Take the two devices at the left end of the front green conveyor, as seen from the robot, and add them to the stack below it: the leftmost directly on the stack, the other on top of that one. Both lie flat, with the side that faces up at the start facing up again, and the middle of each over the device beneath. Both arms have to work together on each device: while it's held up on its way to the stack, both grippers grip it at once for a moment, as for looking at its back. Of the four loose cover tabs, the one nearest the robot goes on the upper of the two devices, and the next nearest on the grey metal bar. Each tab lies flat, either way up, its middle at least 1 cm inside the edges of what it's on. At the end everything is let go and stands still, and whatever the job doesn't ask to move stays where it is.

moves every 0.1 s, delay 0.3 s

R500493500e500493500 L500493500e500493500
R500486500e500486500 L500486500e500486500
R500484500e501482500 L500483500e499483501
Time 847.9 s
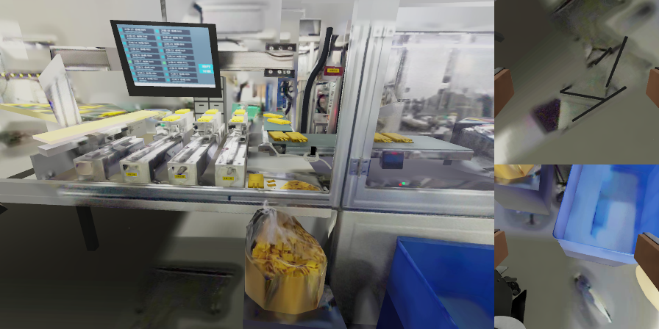C519 R634534284498583556600500502074e693522209 L385550348501584555577534446074e326545315 E500519

R500481500e501480500 L500481500e499481501
R500482500e500481500 L500482500e500482500
R500484500e502481499 L500484500e499483501
R500481500e502479500 L500482500e499481501
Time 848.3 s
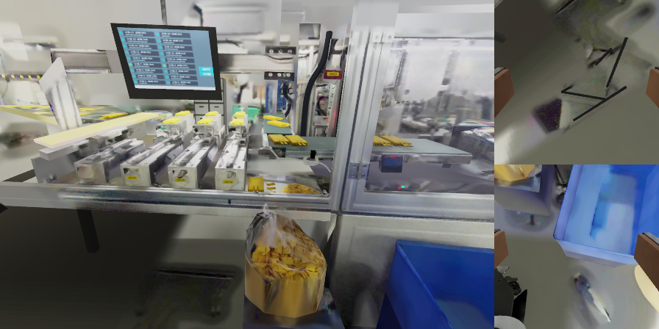C519 R634531285498583556600500504074e694521211 L384547346501584555578534447074e326544311 E500519

R500482500e501481500 L499481500e500482500
R500484500e502481499 L499483500e499482501
R500482500e502479499 L500482500e499481501
R500481500e501480500 L500482500e500481501
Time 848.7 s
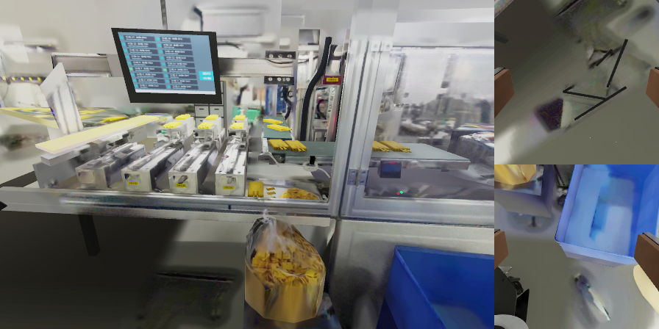C519 R635531285498583556600500504074e695521211 L385547345501584555578534448074e327544311 E500519

R500481500e500481500 L500482500e500482500
R499484500e502482500 L500483500e499483501
R500482500e502480500 L500481500e499481501
R500484500e503480499 L500483500e499482502
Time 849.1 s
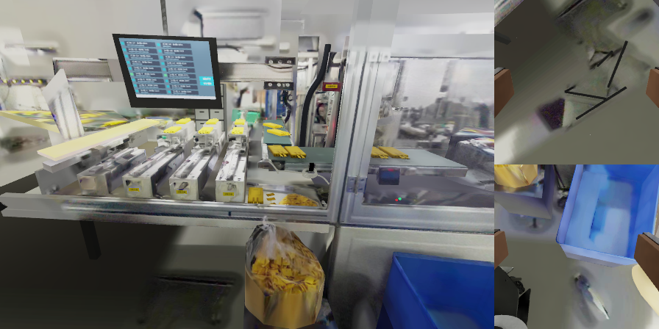C519 R636530279499583556600500502074e694520204 L387546344502584555577534446074e328543311 E500519

R500482500e503479499 L500482500e499481502
R500482500e502480500 L500482500e499481501
R500482500e501481500 L499482500e499482500
R500483500e502481499 L499483500e499483501
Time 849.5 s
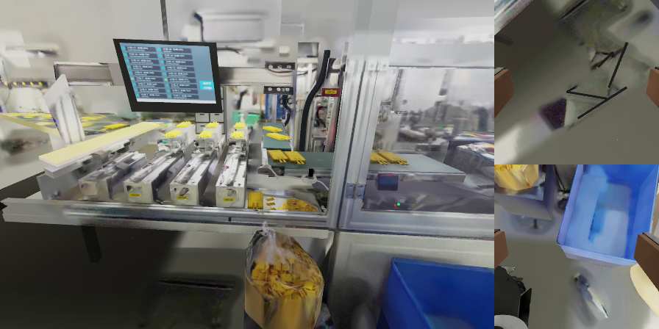C519 R634531284498583556600500503074e693521210 L384547346501584555578534447074e325544313 E500519

R500481500e502479499 L500482500e499481501
R500482500e501481500 L500482500e499481501
R500484500e503481500 L500483500e499482501
R500482500e502479499 L500482500e499481501
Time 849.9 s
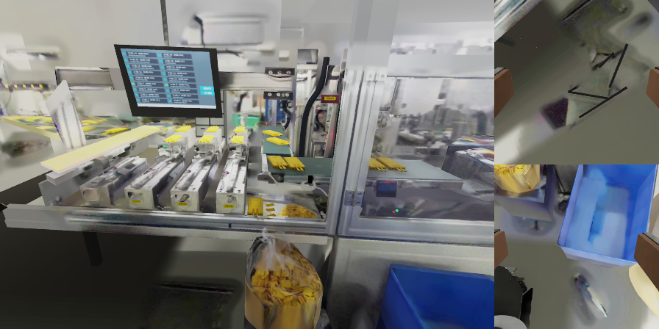C519 R629531280498583556600500502074e688521205 L380547344501584555577534446074e321544310 E500519

R500482500e501480499 L500482500e500482501
R500482500e501481500 L500482500e500482500
R500484500e502481500 L500483500e499483501
R500481500e502480500 L500481500e499481501
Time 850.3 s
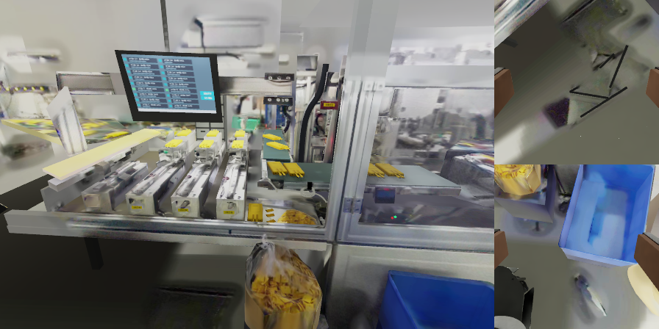C519 R635534285498583556600500503074e695524210 L386551348501584555578534447074e327547314 E500519

R500481500e501481500 L499482500e499482500
R500484500e502481499 L499483500e499483501
R500482500e502479499 L500482500e499481501
R500482500e501480500 L500482500e500481501
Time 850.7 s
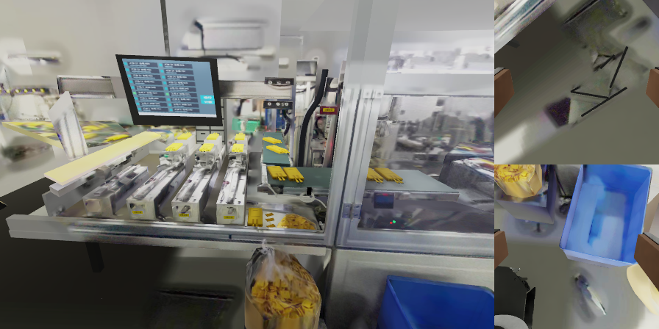C519 R634533283499583556600500502074e692522208 L385549347502584555577534446074e326545313 E500519

R500482500e500482500 L500482500e500482500
R499483500e501481500 L500483500e499483501
R500481500e501480500 L500481500e499481501
R500484500e503480499 L500483500e499482501
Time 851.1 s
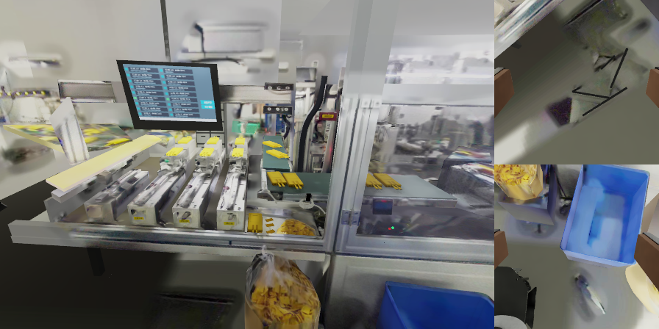C518 R634533286498583556600500504074e694522212 L384549346501584555578534448074e325545311 E500519

R500482500e503479499 L500482500e499481501
R500482500e502480500 L500482500e499481501
R500482499e501481500 L499482500e500482501
R500483500e502481499 L499483500e499483501
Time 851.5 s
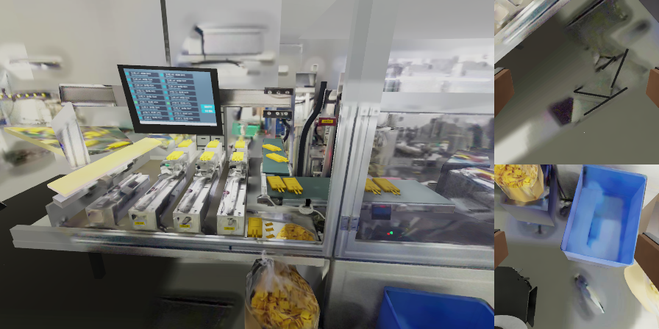C519 R634534284498583556600500503074e693523210 L384550346501584555578534447074e326546312 E500519

R500481500e502479499 L500482500e499481501
R500482500e501481500 L500482500e500481501
R500484500e503480500 L500483500e499482501
R500482500e502479499 L500482500e499481501
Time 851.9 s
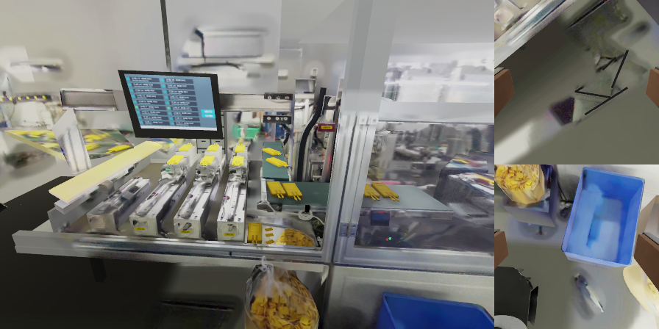C519 R634532283498583556600500502074e693522209 L385548347501584555577534446074e326545314 E500519

R500482500e501480499 L500482500e500481501
R500487500e501486500 L500487500e500487500
R500496500e502493500 L500495500e499495501
R500496500e501496500 L500497500e500497500
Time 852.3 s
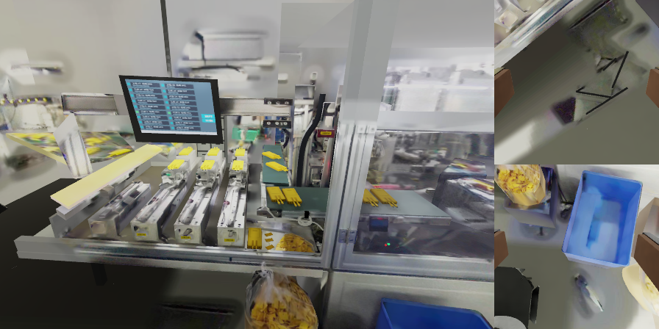C519 R632533288498583556600500503074e691523214 L382549350501584555578534447074e323546317 E500519

Re500499500 Le500500500
Re500500500 Le500500500
Re500500500 Le500499500
hold
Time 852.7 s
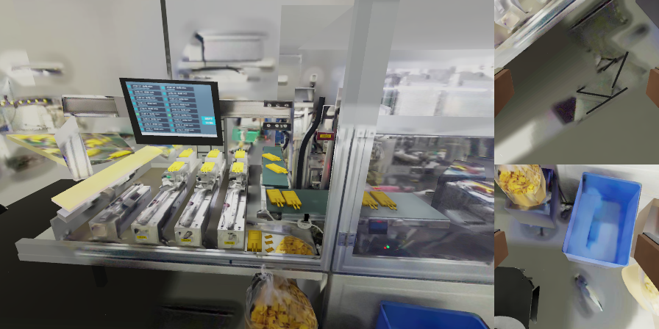C519 R635531291497583556600500504074e696520217 L385547350500584555578534448074e327544317 E500519

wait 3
B504500494
B509501489
B513501484
B517501481
B519502479
B519502478
B519502478
B519502477
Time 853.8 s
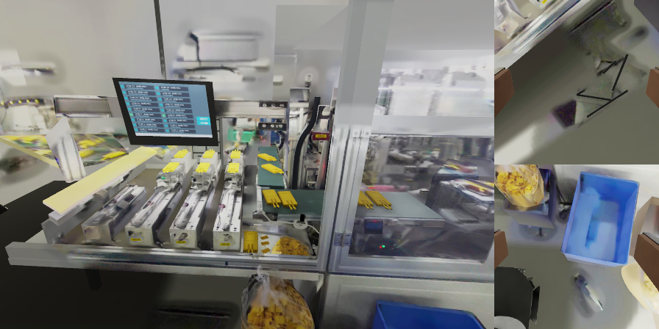C520 R637535287498583556600500503074e696524213 L387551349501584555578534447074e329547316 E500519

B519502477
B519502477
B519502477
B519502478
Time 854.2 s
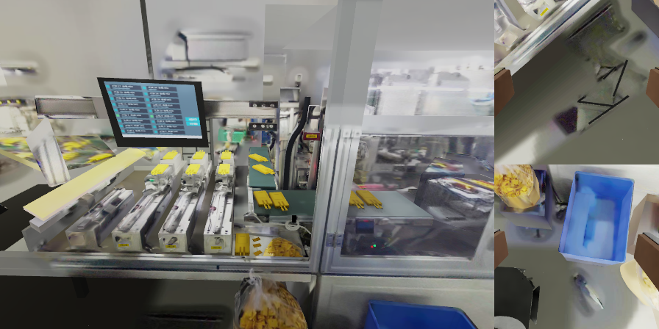C519 R635534286498583556600500504074e695523212 L385550346501584555578534447074e327546312 E500519

B518502478
B518502478
B518502478
B519502477
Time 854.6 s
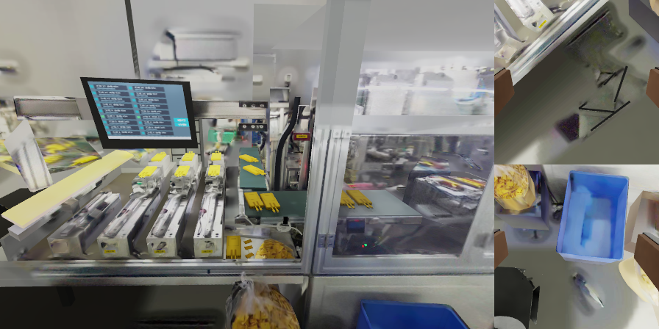C519 R636532281499583556600500502074e694522206 L387549347502584555577534446074e328545315 E500519

B519502477
B519502477
B519501478
B519501478
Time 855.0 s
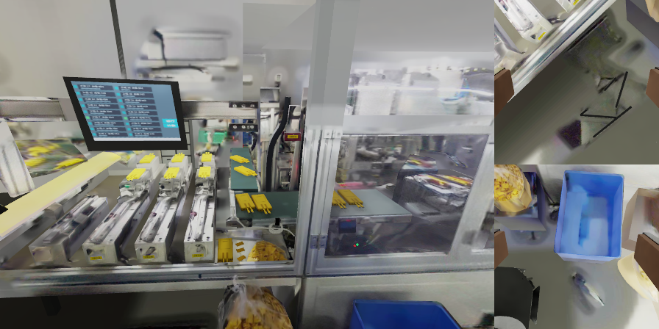C519 R634537281499583556600500502074e693526207 L385553346502584555577534446074e326550313 E500519

B519501478
B519501478
B519501477
B519500477
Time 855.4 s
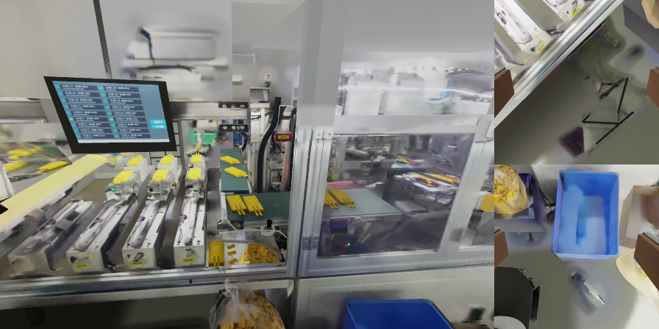C519 R635534286498583556600500503074e694523212 L385550348501584555578534447074e326546314 E500519

B519500477
B519500477
B519500478
B519501478
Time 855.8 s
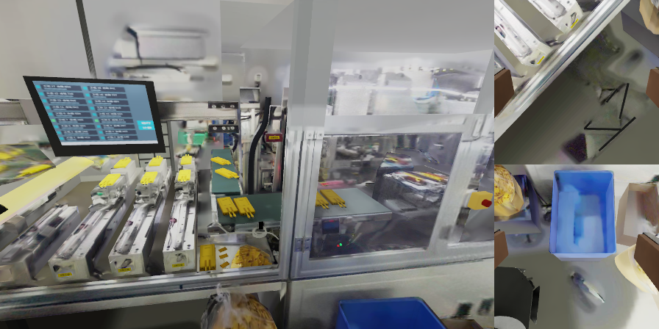C520 R636535284499583556600500502074e694524209 L387551349502584555577534446074e328547316 E500519

B519501478
B519501478
B519501478
B519500477
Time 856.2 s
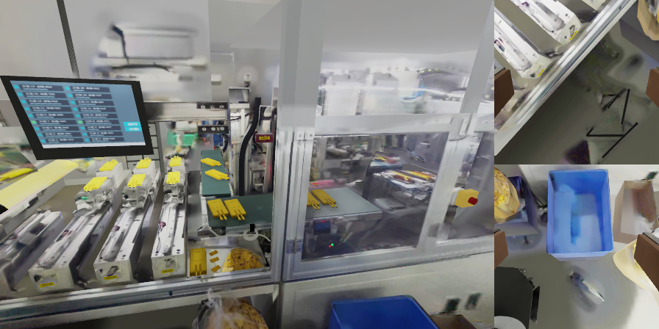C519 R635532285499583556600500502074e694522210 L386549350502584555577534446074e327545317 E500519

B519500477
B519500477
B519501478
B519501478
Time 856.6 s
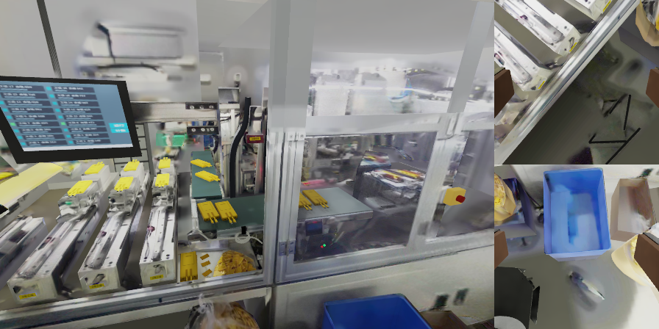C519 R636537286499583556600500502074e695526211 L387553351502584555577534446074e328550318 E500519

B519501478
B519501478
B519501477
B519501477
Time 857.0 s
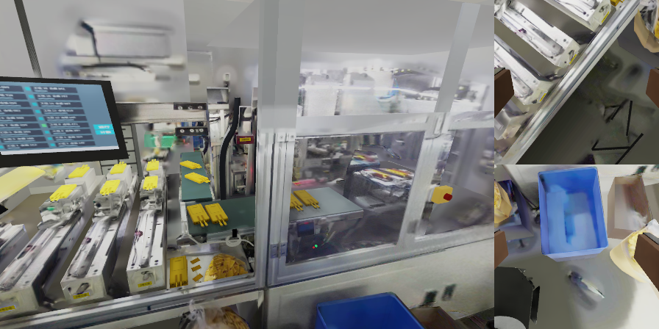C519 R635534285498583556600500503074e695523211 L386550348501584555578534447074e327547315 E500519

B519501477
B519500478
B519500478
B519500478
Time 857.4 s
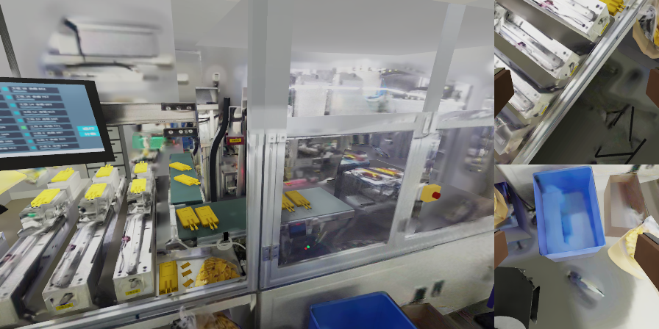C519 R632531288498583556600500503074e691520213 L383547352501584555577534446074e324543318 E500519

B519501478
B519501478
B519501477
B519501477
